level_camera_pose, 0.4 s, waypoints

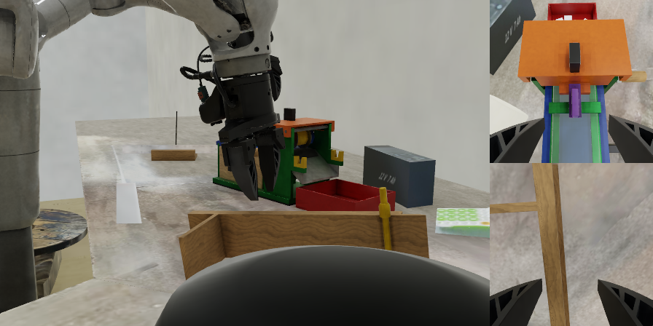R 28 174 726, 14 99 -1, 49 -6 87, 49. L 46 81 1190, 32 86 -39, -77 0 -63, 64. Camera 294, 0 19 98, 100 0 0
R507543432514599499549494587049 L511520548532586461423500437064

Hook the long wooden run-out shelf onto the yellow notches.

R501546430514599499544495590050 L511520548532586461423500437065
